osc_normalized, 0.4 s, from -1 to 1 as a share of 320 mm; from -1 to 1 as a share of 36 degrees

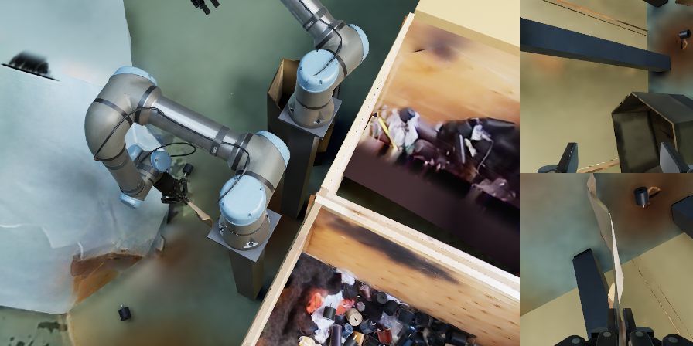R -343 -126 509, 59 2 -81, 35 90 28, 7. L -543 503 892, 77 -23 -59, -61 0 -79, 72. Camera 238 -588 2197, -20 38 -90, 89 46 0

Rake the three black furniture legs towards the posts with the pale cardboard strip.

[-0.281, -0.476, 0.185, -0.249, 0.038, -0.115, 1.00, 0.000, 0.000, 0.000, 0.000, 0.000, 0.000, -0.65]
